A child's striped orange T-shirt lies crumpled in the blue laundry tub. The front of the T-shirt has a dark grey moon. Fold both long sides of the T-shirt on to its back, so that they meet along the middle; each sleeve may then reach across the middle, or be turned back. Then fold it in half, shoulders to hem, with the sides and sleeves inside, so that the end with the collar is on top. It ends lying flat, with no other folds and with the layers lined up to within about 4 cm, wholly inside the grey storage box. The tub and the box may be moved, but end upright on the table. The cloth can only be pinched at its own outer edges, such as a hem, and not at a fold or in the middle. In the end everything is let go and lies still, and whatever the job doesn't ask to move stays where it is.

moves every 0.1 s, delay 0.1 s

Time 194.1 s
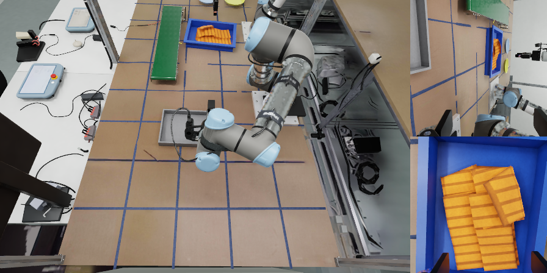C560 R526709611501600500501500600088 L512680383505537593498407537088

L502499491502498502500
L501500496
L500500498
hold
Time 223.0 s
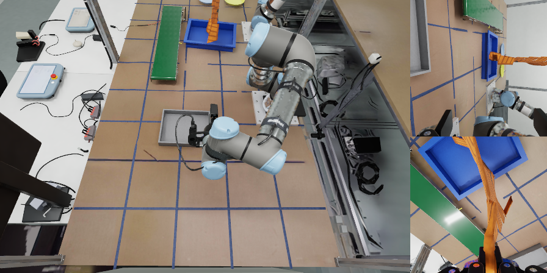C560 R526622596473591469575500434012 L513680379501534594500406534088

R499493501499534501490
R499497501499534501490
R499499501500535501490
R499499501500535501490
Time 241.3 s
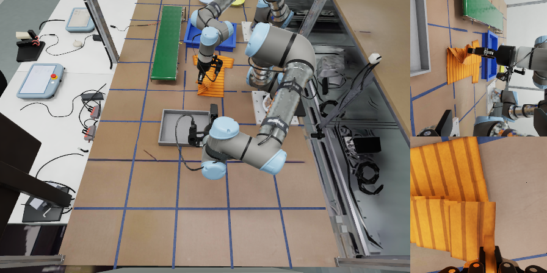C560 R501730467488599504480501402012 L513680379501534594500406534088

R499517486500498497490
R499518485500498497490
R499520484500497497490
R499520484499497497490
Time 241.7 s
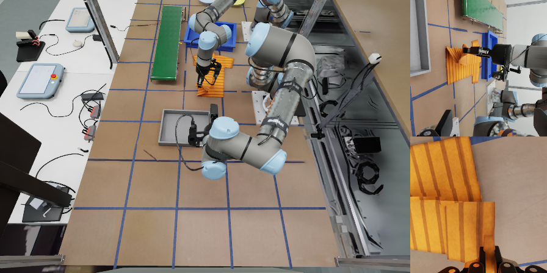C560 R500733464490599503481502402012 L513680379501534594500406534088

R498521483499497496490
R498521483499497496490
R498521484499498496490
R499517487500498497490
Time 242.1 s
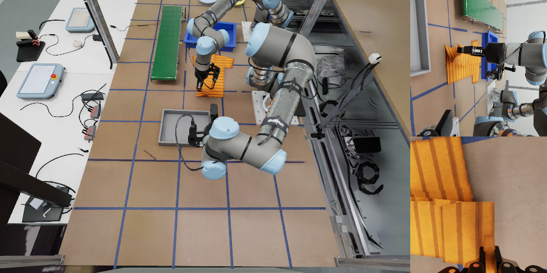C560 R500738460493600502484501401012 L513680379501534594500406534088

R499516488500498497490
R499515488500498498490
R500515488500498498490
R500515488
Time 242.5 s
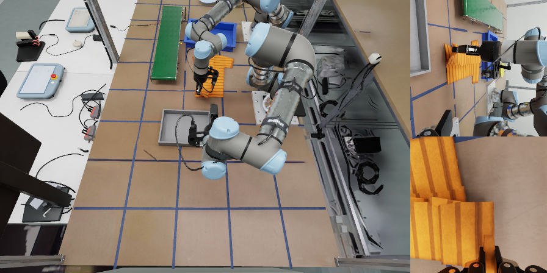C560 R499741457495600502485501401012 L513680379501534594500406534088

R500514489500498498490
R500513490
R500512491499498498490
R500511492
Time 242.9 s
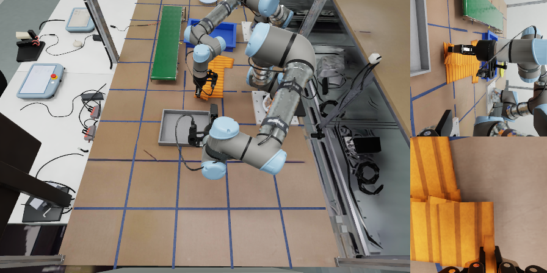C560 R499744455496600502486502401012 L513680379501534594500406534088

R500510492
R500509493500499498490
R500508493
R500508494
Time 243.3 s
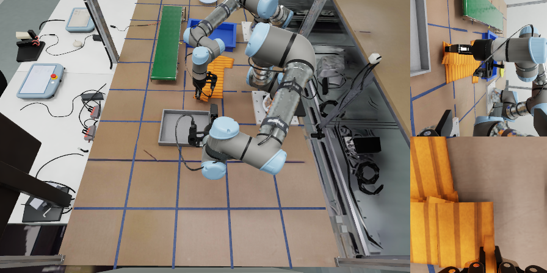C560 R499746453497600502487501401012 L513680379501534594500406534088

R500507495
R501507495500499499490
R501507495
R501506496
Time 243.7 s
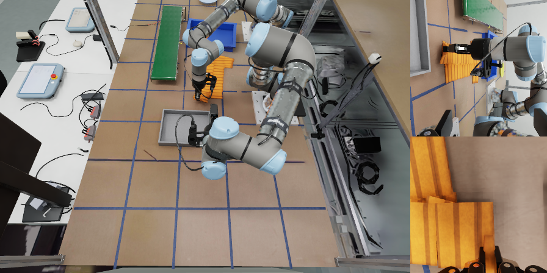C560 R499747452498600502488501401012 L513680379501534594500406534088

R501506496
R501505496500499499490
R501505496
R501505496
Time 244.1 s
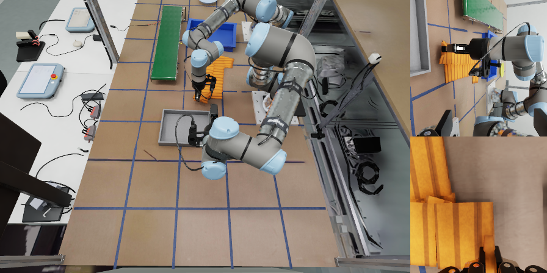C560 R498748451498600502488501401012 L513680379501534594500406534088

R501505496
R501505496500499499490
R501506497
R501506497
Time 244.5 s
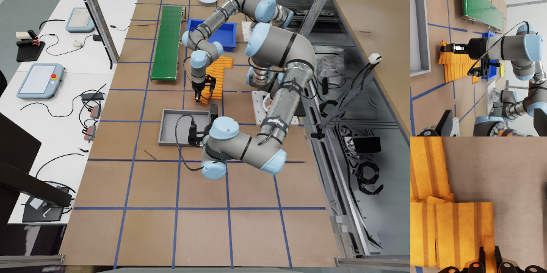C560 R498749451499600502488501401012 L513680379501534594500406534088

R501506497
R501505497
R501504498
R501503498
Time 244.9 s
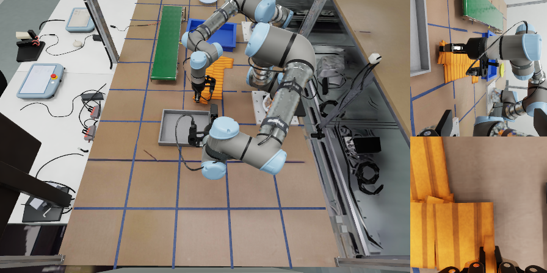C560 R498750450499600502489501401012 L513680379501534594500406534088

R501502498
R502502499
R502502499
R501501499
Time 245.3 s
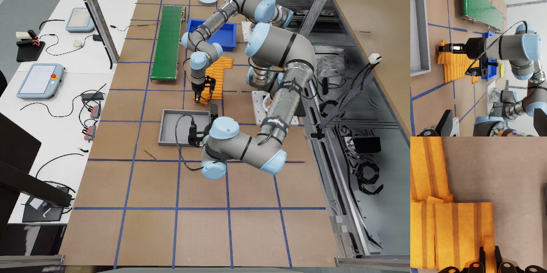C560 R498750450499600502489501401012 L513680379501534594500406534088

hold
hold
hold
R500498500499500499528
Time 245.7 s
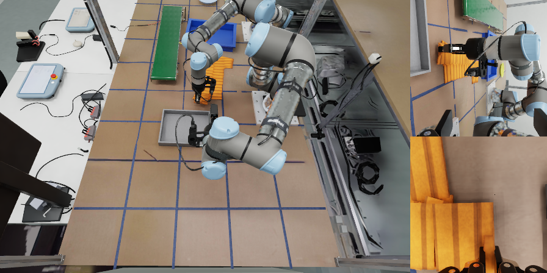C560 R499751450499600502489502401012 L513680379501534594500406534088

R500496501499500499528
R500486502500500499528
R500477504500500500528
R502460510500500500519
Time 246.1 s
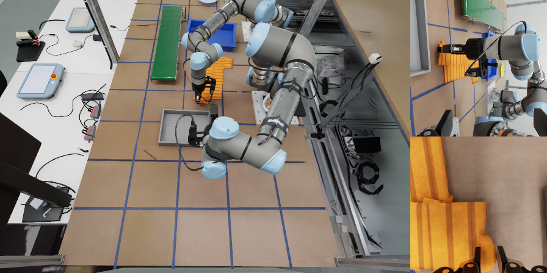C560 R499750450501600502489502401037 L513680379501534594500406534088

R503444515
R507434526499498501500
R510428535
R513425544499497500500
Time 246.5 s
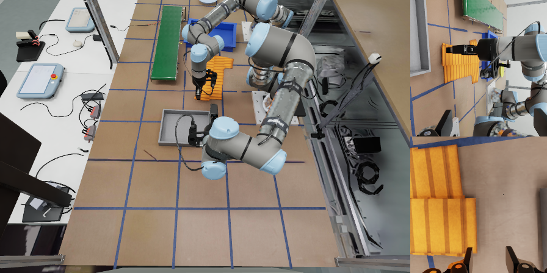C560 R500739453500600501490501401040 L513680379501534594500406534088

R515423549499497500500
R512441539
R513441541500497500500
R514439543
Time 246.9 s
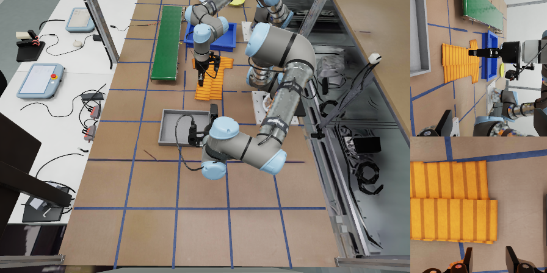C560 R504721464501600501493501400040 L513680379501534594500406534088

R515433548500497500500
R516428552499497500500
R512443541
R513442542499497500500
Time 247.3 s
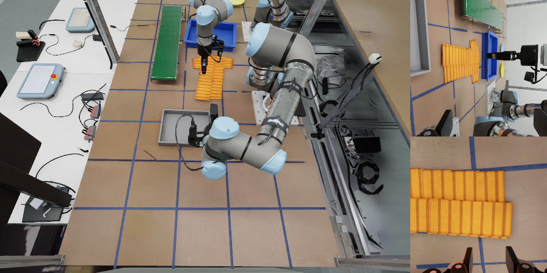C560 R507705475501600500495500400040 L513680379501534594500406534088

R514441544
R515434548500497500500
R517429552500497500500
R513444541
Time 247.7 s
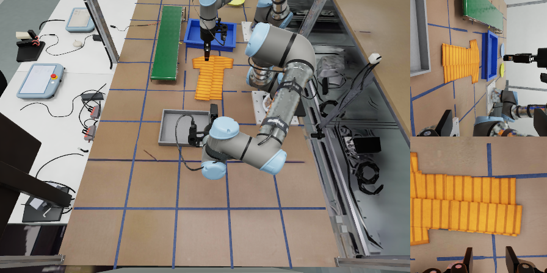C560 R511691485501600500498500400040 L513680379501534594500406534088

R509461529
R505477518
R502488510
R501494505
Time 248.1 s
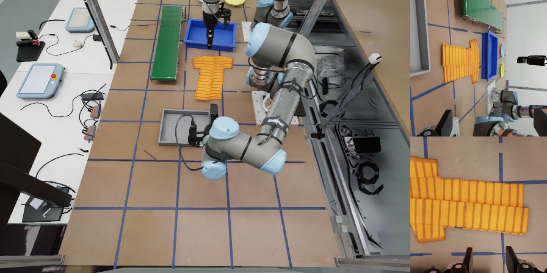C560 R513682492501600500499500400040 L513680379501534594500406534088

hold
R499502498
R499504497
R499504497
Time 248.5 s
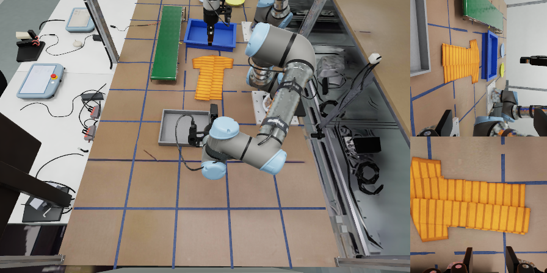C560 R513681493501600500499500400040 L513680379501534594500406534088

R499504497
R499504497
R500503498
R500502498
hold
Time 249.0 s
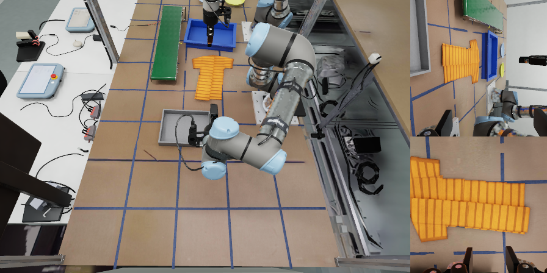C560 R513682492501600500499500400040 L513680379501534594500406534088

hold
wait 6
R500500501500499500500
R498504501499497500500
R495511501499493500500
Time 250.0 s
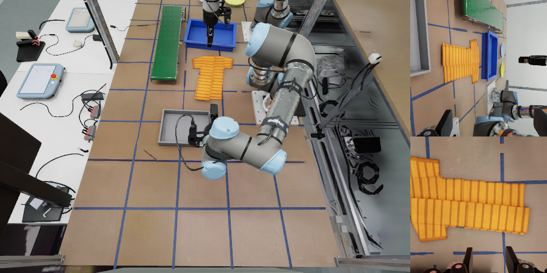C560 R513682492501600500500500400040 L513680379501534594500406534088

R492519501499488500500
R489528501499483501500
R486536502499478501500
R484545503500474501500
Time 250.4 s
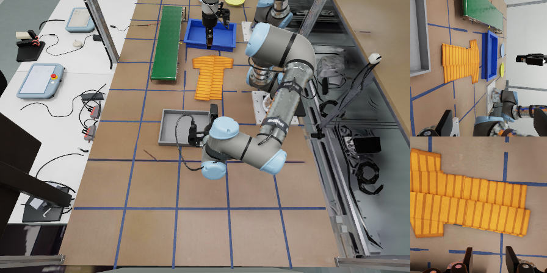C560 R511686492501600499511499401040 L513680379501534594500406534088

R483553504500470500500
R482559506500466500500
R482564508500463500500
R483567510500461500500
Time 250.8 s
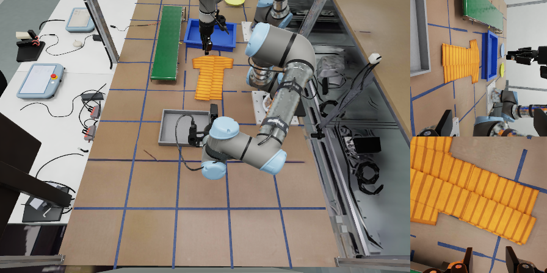C560 R507698493501600499536499407040 L513680379501534594500406534088

R484570512500460500500
R486571514500459500500
R488571516500458501500
R490571518500458501500
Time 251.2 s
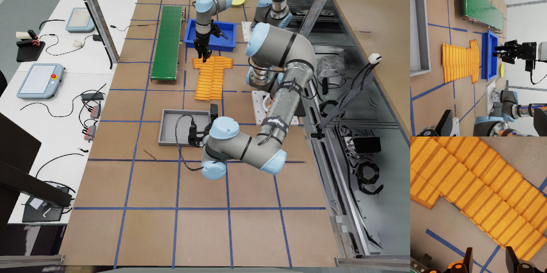C560 R503715496501600499565498424040 L513680379501534594500406534088

R493569520500459501500
R495566521501460501500
R497562521501462500500
R498557520501464500500
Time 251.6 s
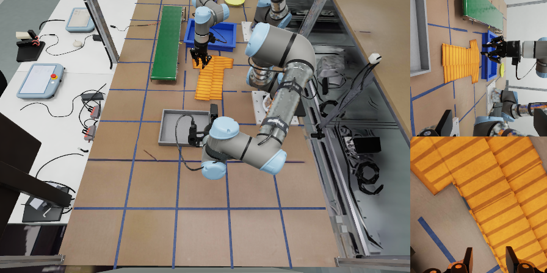C560 R502729500500600499585499447040 L513680379501534594500406534088

R500552520501467500500
R501546518501471500500
R501539516501476500500
R501531513501481500500
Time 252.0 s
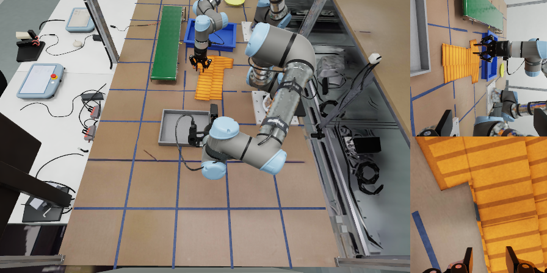C560 R502742505500600500597499476040 L513680379501534594500406534088

R501523510501486500500
R501515507500491500500
R501510505500495500500
R500506503
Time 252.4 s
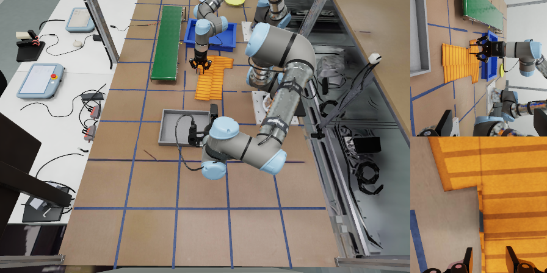C560 R502747507500600500599500487040 L513680379501534594500406534088

R500504502
R500503501
R500503501
R500503501
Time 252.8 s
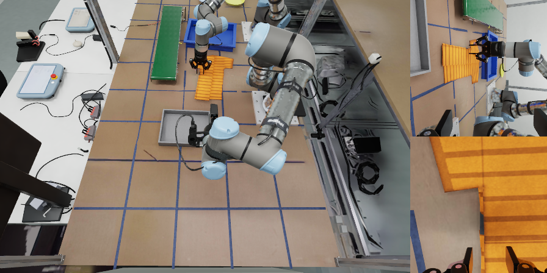C560 R502747507500600500599500488040 L513680379501534594500406534088

R500502501
hold
hold
hold
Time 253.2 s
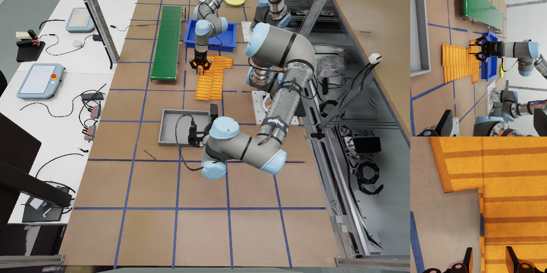C560 R502748507500600500599500488040 L513680379501534594500406534088

hold
R500501499500500500491
R500502499500500500491
R500503499500500500491
R500503499
R500503499
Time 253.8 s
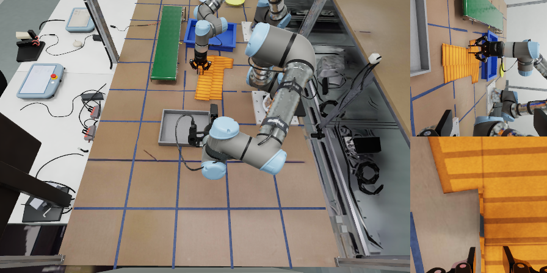C560 R502749507501600500599499488031 L513680379501534594500406534088

R500503499
R500504500
R500503500
R500503500
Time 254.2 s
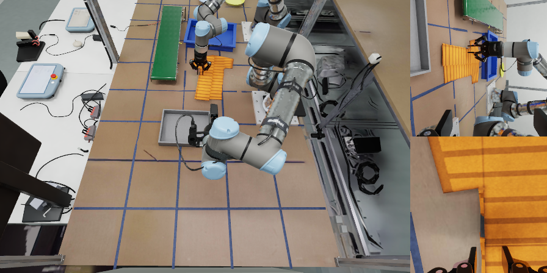C560 R502749507500600500599500488031 L513680379501534594500406534088

R500503500
R500504499
R500504499
R500504499
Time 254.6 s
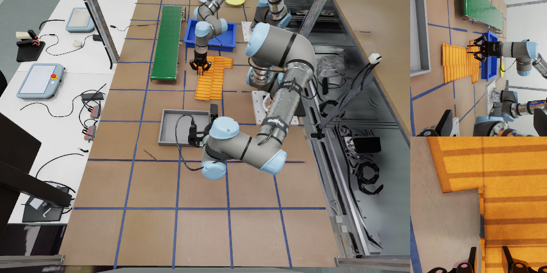C560 R502750507500600500599500488031 L513680379501534594500406534088

R501504500
R501504500
R501503500
R500503500
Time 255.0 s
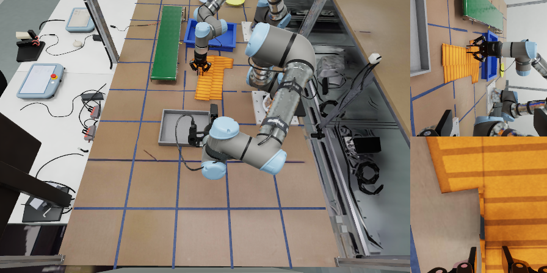C560 R502751507500600500599500488031 L513680379501534594500406534088

R500504499
R500504499
R500504499
R500504499
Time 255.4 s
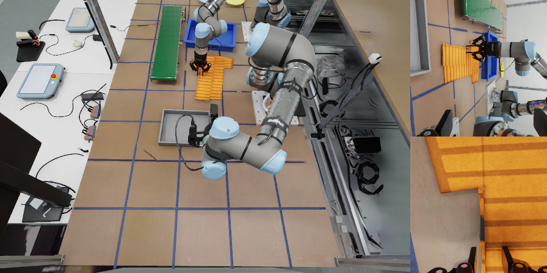C560 R502752507500600500599500488031 L513680379501534594500406534088

R501504500
R501504500
R501503500
R500503500
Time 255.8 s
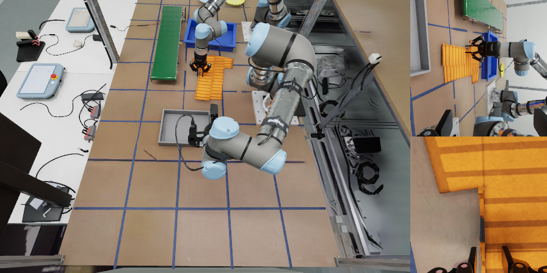C560 R502753507500600500599500488031 L513680379501534594500406534088

R500504499
R500504499
R501505500
R500500500
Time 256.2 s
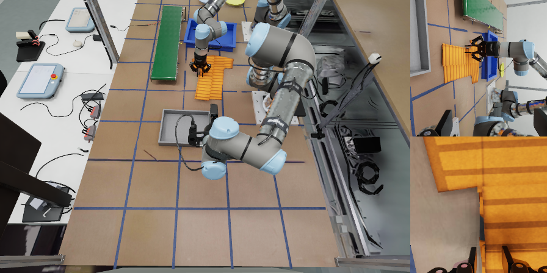C560 R502753507500600500599500488031 L513680379501534594500406534088

hold
hold
R500498500
R500497500
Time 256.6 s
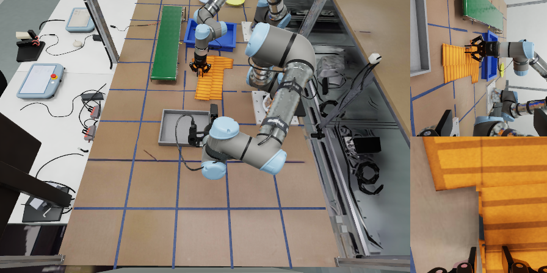C560 R502754507500600500599500488031 L513680379501534594500406534088

R500496500
R500496500
R500496500
R499496499500500500470
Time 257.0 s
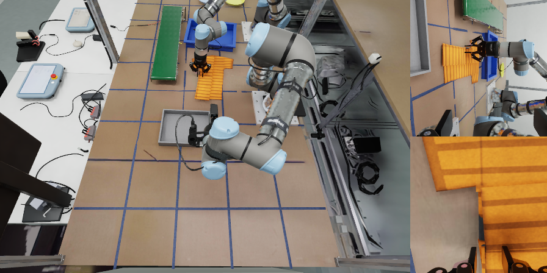C560 R502753507501600500599499488031 L513680379501534594500406534088

R499496499500500501470
R499497499500500501470
R499497499
R500498499500500500483
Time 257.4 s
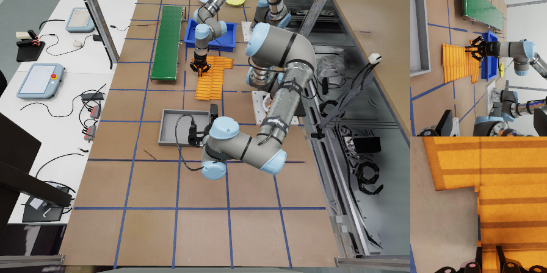C560 R502753507500600500599500488012 L513680379501534594500406534088

R500498499499500500489
R500499499499500500489
R500500499499500500489
R500500500
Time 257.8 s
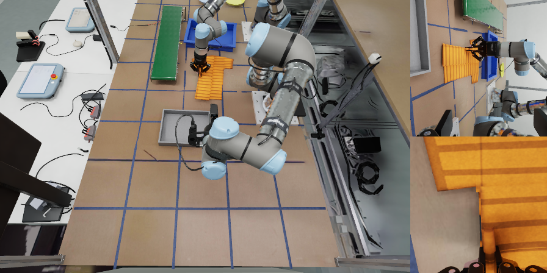C560 R501752507500600500599500488012 L513680379501534594500406534088

hold
hold
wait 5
R507481499501500506490
R515462498502500511490
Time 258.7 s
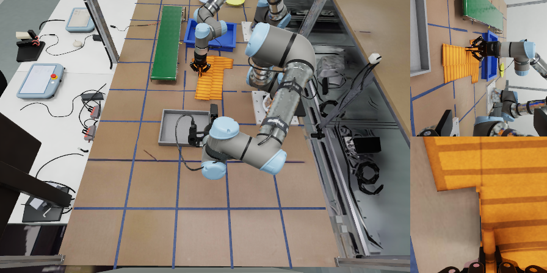C560 R502752507500600499599500488012 L513680379501534594500406534088

R513443498503500515490
R509431498503500517490
R492430500502500516490
R477432503502500514490
